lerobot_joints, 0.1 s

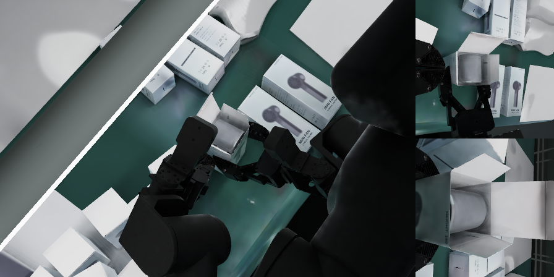R joints -6 -27 84 -98 -34 -10 -69, 274 6 103, 86 10 -50, 12 -99 0, 71. L joints 4 48 -27 -145 -12 58 -61, 267 92 230, 7 -57 -82, -99 -12 0, 0. Camera 87 313 1254, 19 -24 -95, -79 -61 0
{"right_j1.pos": -6.2, "right_j2.pos": -27.1, "right_j3.pos": 83.8, "right_j4.pos": -97.8, "right_j5.pos": -33.6, "right_j6.pos": -10.1, "right_j7.pos": -68.5, "right_grip.pos": 67, "left_j1.pos": 4.2, "left_j2.pos": 48.0, "left_j3.pos": -27.2, "left_j4.pos": -145.1, "left_j5.pos": -11.6, "left_j6.pos": 58.1, "left_j7.pos": -60.8, "left_grip.pos": 0}

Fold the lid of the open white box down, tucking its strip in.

{"right_j1.pos": -6.2, "right_j2.pos": -27.0, "right_j3.pos": 83.8, "right_j4.pos": -97.7, "right_j5.pos": -33.4, "right_j6.pos": -9.9, "right_j7.pos": -68.5, "right_grip.pos": 63, "left_j1.pos": 4.2, "left_j2.pos": 48.0, "left_j3.pos": -27.2, "left_j4.pos": -145.1, "left_j5.pos": -11.6, "left_j6.pos": 58.1, "left_j7.pos": -60.8, "left_grip.pos": 0}
